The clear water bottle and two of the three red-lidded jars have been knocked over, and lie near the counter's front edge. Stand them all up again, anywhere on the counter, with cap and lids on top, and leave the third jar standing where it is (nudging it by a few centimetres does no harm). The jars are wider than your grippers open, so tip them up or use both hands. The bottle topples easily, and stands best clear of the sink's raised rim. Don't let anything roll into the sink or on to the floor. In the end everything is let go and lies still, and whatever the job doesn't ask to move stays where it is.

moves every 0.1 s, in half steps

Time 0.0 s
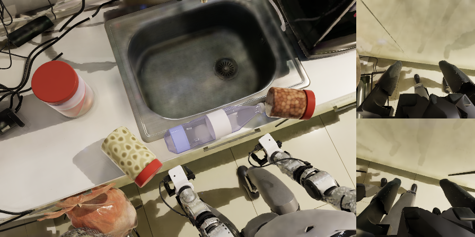C576 R587785291475585547585496553078e605703253 L499768266469575559589502545078e531696218

L497478489509498505500
L496454479515498509500
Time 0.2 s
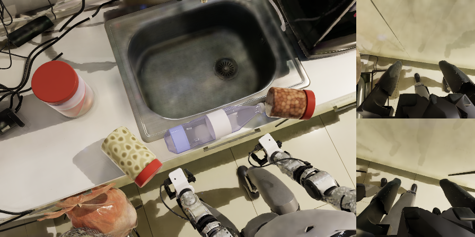C576 R587785291475585547585496553078e605703253 L500768262467574558588502547078e534698212

L488406481531498518500
L482378487540498523500
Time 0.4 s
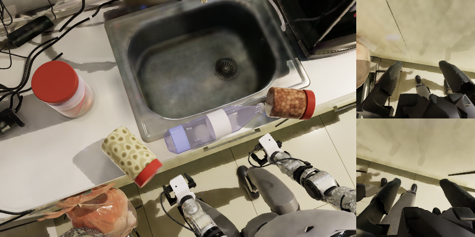C576 R587785291475585547585496553078e605703253 L499761258463568563587503548078e539702202

L483372481544498524500
L483372485544498524500
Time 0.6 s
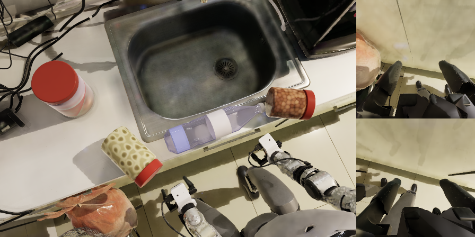C576 R587785291475585547585496553078e605703253 L498752255458557570587503550078e544702193

L480374490545496527500
L476378493543496526500
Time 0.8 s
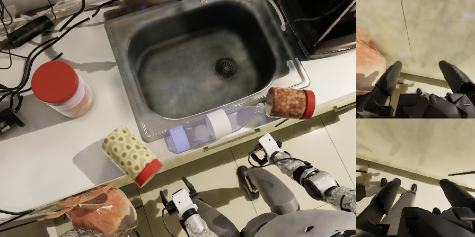C576 R587785291475585547585496553078e605703253 L497742254454545576586503551078e547702189

L473384498543494526500
L473390503541494525500
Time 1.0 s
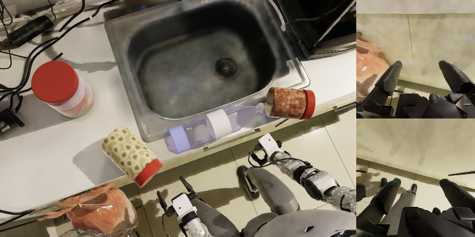C576 R587785291475585547585496553078e605703253 L495732255450532581585502552078e548701187

L472392504541492525500
L473396503540492523500
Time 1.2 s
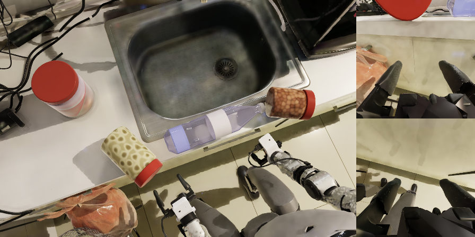C576 R587785291475585547585496553078e605703253 L493723256447518583584502554078e549701187

L474396501540492523500
L472396500540492523500
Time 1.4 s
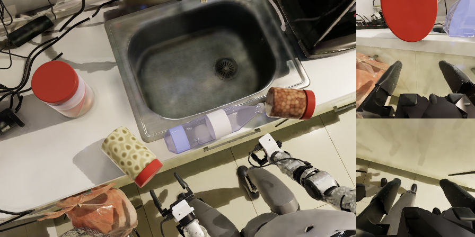C576 R587785291475585547585496553078e605703253 L491717256445509583583501555078e549701187

L482430499526496515500
L490464494512498507500
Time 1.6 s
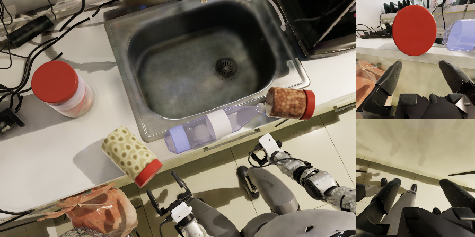C576 R587785291475585547585496553078e605703253 L489709257443497582582500557078e549702188

L497488493
L497492493
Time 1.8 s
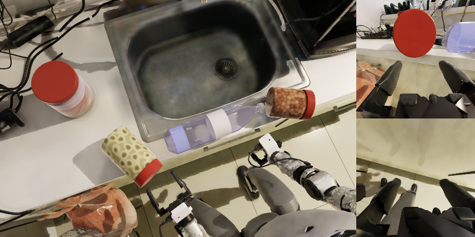C576 R587785291475585547585496553078e605703253 L489709257444496582583500556078e549702188

L497496493
L497496493
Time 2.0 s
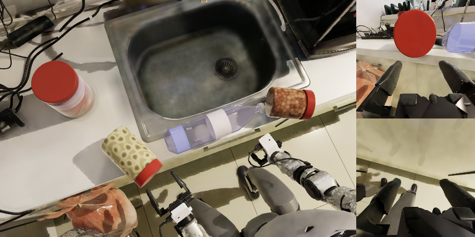C576 R587785291475585547585496553078e605703253 L489709256443496582582500557078e549701188

L498498496
hold
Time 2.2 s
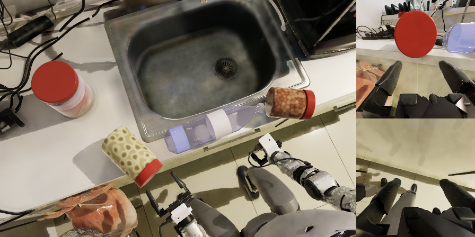C576 R587785291475585547585496553078e605703253 L489708256443495582582500557078e549701188

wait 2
L486494512500492500500
L471488525500484500500
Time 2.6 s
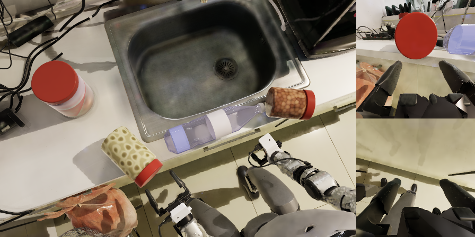C576 R587785291475585547585496553078e605703253 L487707257441494581581499559078e548702189

L467490529499482502500
L470498527497484501500
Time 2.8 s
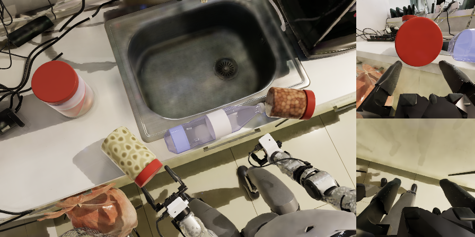C576 R587785291475585547585496553078e605703253 L484705260437493578578500563078e547702193

L473504526497486498490
L475506527497488498490
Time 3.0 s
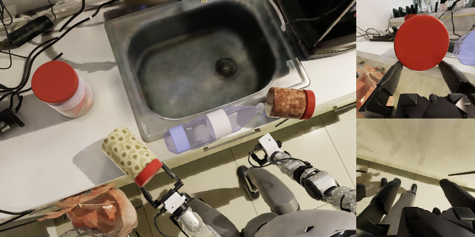C576 R587785291475585547585496553078e605703253 L482705262434494575575500566074e545702195

L480492523497490498489
L484474516498490499491
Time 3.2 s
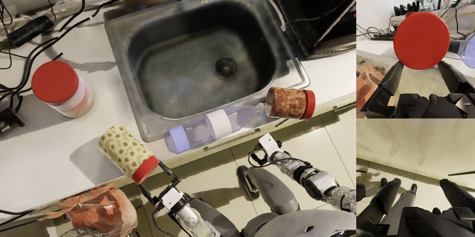C576 R587785291475585547585496553078e605703253 L480706264432496573573500568069e544703198

L484446516499490502493
L482422522502490504500
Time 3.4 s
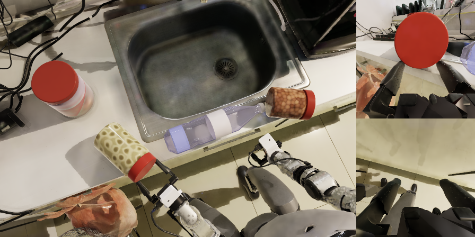C576 R587785291475585547585496553078e605703253 L479703265430497572572499570067e544703198

L476416528502494504500
L473420530
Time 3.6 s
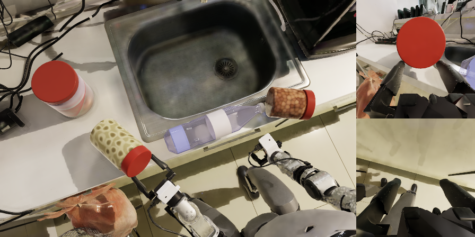C576 R587785291475585547585496553078e605703253 L477694268429496570570500571066e541702202

L469430533
L465438535
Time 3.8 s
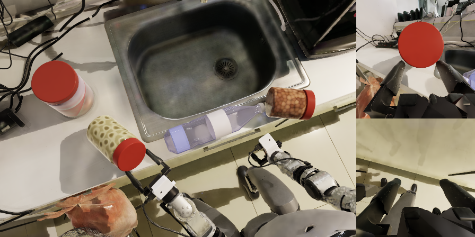C576 R587785291475585547585496553078e605703253 L474688271429495570570501571065e537701206

L465450535
L466460533
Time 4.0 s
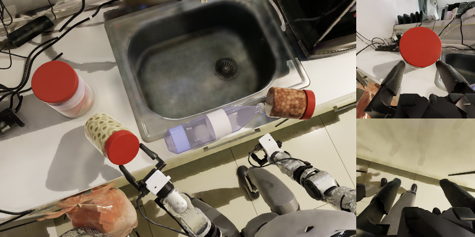C576 R587785291475585547585496553078e605703253 L471683274429494570570501571065e533699209

L466472533
L465476535
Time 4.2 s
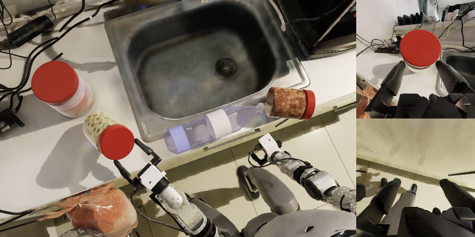C576 R587785291475585547585496553078e605703253 L468680276429494570570501571065e530697212

L468482534
L473488530
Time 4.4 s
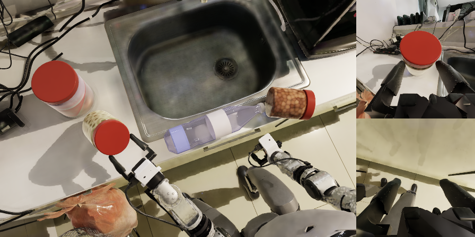C576 R587785291475585547585496553078e605703253 L465679279429495570570501571065e527695215

L476490525
L485490517
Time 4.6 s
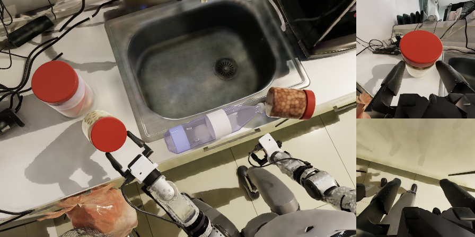C576 R587785291475585547585496553078e605703253 L463679281428496570570501572065e526694217

L489490514
L489488514
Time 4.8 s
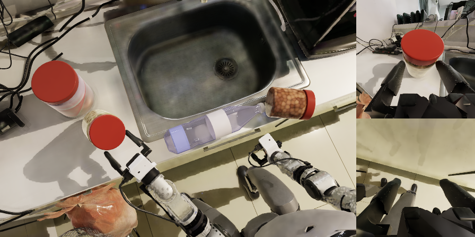C576 R587785291475585547585496553078e605703253 L462680281428496570570500572065e525693217

L487484518
L487484518
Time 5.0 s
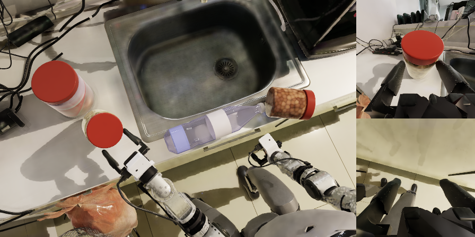C576 R587785291475585547585496553078e605703253 L461679282428496569569500572065e524692218

L490486517
L490486517
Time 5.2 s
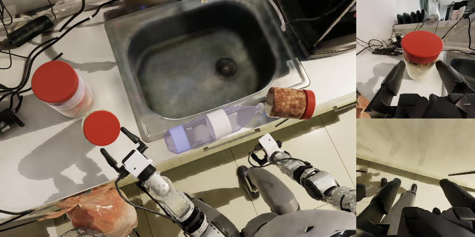C576 R587785291475585547585496553078e605703253 L460679283428496569569500572065e523691219

L494486515
L497486510
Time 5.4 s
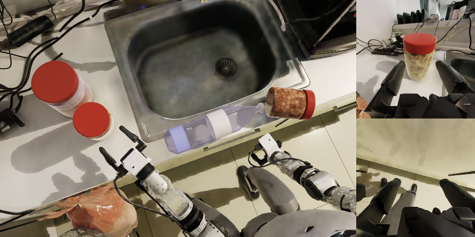C576 R587785291475585547585496553078e605703253 L459679284428497569569500572065e523691220

L500486507
L500484507
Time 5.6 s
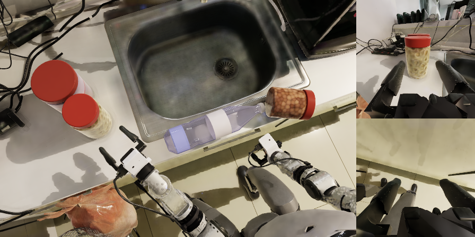C576 R587785291475585547585496553078e605703253 L459679284428497569569500572065e523691220

L500484507
L500484507
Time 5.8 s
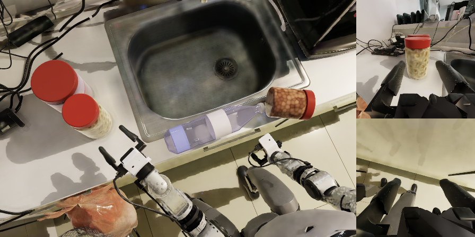C576 R587785291475585547585496553078e605703253 L459678284428496569569500572065e523690220

L501490505
L502494504
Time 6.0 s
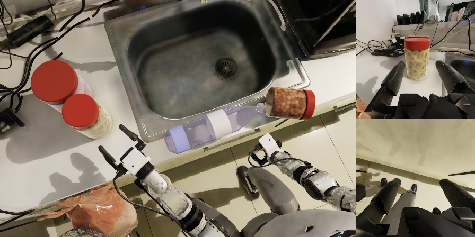C576 R587785291475585547585496553078e605703253 L459677285428496570570500572065e523690220

L501496503
hold
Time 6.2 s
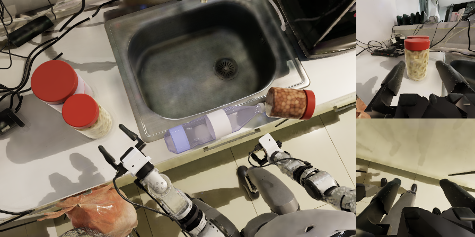C576 R587785291475585547585496553078e605703253 L459677285428495570570500572065e523690221

hold
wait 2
L522498499494504506500
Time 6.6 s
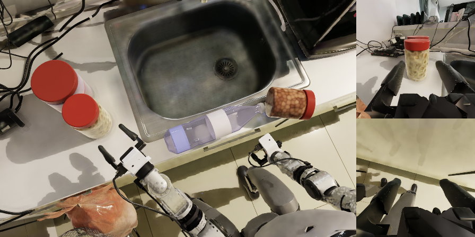C576 R587785291475585547585496553078e605703253 L459677285428495570570500572065e523690221

L542498499488510512500
L568494499483518518500
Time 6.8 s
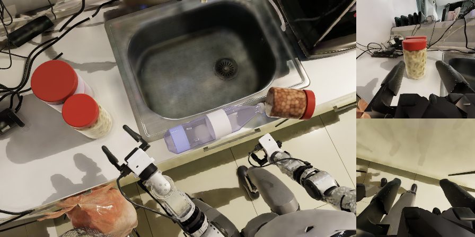C576 R587785291475585547585496553078e605703253 L461677284430495571571504570065e523691219

L582494502479524520500
L569492501483520518500
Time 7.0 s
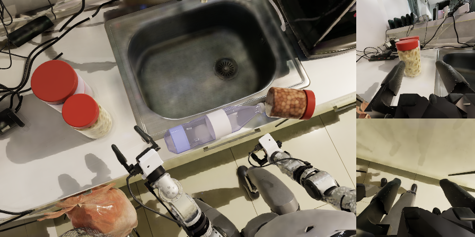C576 R587785291475585547585496553078e605703253 L470676285437496578577514563065e524694215

L569492501483518518500
L574494497480520518500
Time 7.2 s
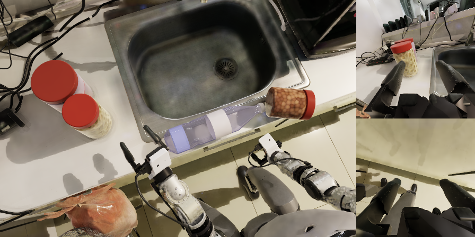C576 R587785291475585547585496553078e605703253 L476675285442497582579522557065e525694213

L563498496481516517500
L565498497481518517500
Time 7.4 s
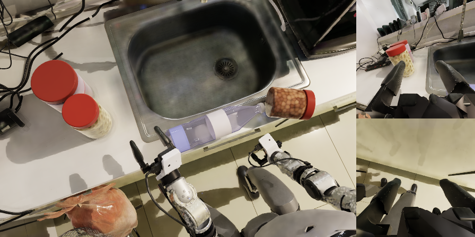C576 R587785291475585547585496553078e605703253 L483674285448499585581529550065e524695211

L571502498480518518500
L560504496483516518500
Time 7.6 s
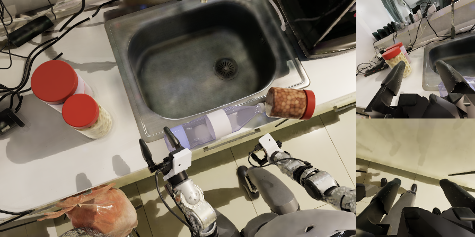C576 R587785291475585547585496553078e605703253 L489674286454500589582537543065e524695209

L563506500481516517500
L568508503480518518500
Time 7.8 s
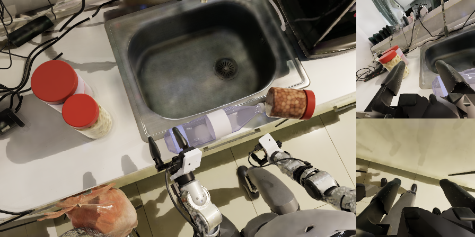C576 R587785291475585547585496553078e605703253 L495674286459503591583544536065e523695208

L557510501482514515500
L560510505482514515500
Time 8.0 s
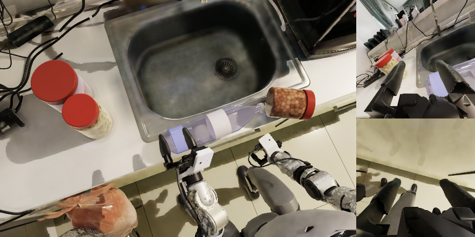C576 R587785291475585547585496553078e605703253 L501674287465506593582550528065e522694208

L565510508480516518500
L557510506484514516500
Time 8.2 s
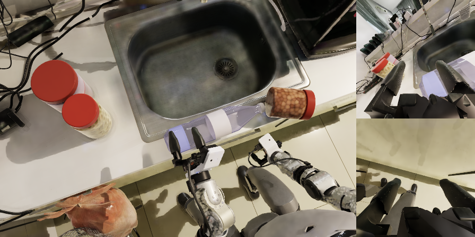C576 R587785291475585547585496553078e605703253 L506674288469509595581555522065e521693209

L557512506481514517500
L562512509480516518500
